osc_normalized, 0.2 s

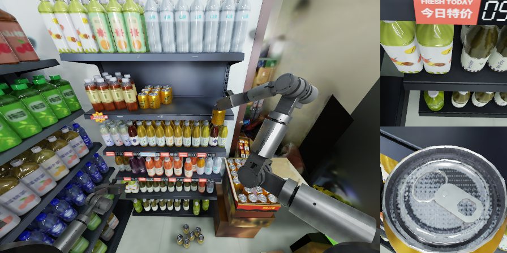R 638 -145 96, 72 41 -56, 49 -87 0, 59. L 629 541 -543, 73 1 -68, 1 -100 0, 96. Base. Camera 55 0 369, 83 1 -56, 0 -100 -1

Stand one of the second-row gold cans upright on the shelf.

[0.012, 0.067, 0.107, -0.009, 0.019, -0.010, 0.63, -0.001, 0.003, 0.028, 0.000, 0.000, 0.000, -1.00, 0.000, 0.000, 0.000]
